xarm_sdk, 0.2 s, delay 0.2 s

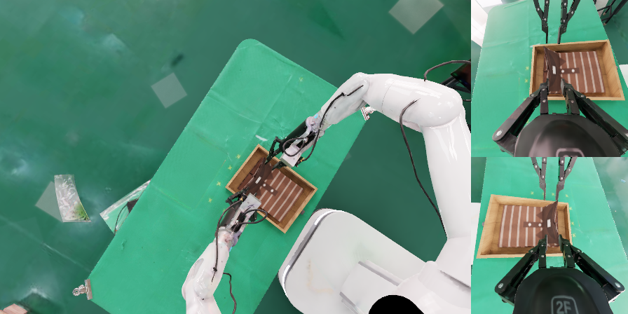R 388 -204 103, 18 64 -75, 98 -7 17, 28. L 393 -76 102, 2 -65 -76, -99 8 -9, 29. Camera 443 -52 1244, 6 -9 -99, -83 -55 0
right.set_servo_cartesian([387.5, -203.9, 103.2, 167.1, -39.7, 94.1])
right.set_gripper_position(242)
left.set_servo_cartesian([393.3, -75.6, 102.3, -173.4, -39.9, -98.7])
left.set_gripper_position(247)

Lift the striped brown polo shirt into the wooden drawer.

right.set_servo_cartesian([388.4, -206.3, 103.2, 167.0, -39.7, 94.2])
right.set_gripper_position(257)
left.set_servo_cartesian([397.1, -72.3, 102.9, -173.0, -39.6, -98.8])
left.set_gripper_position(255)
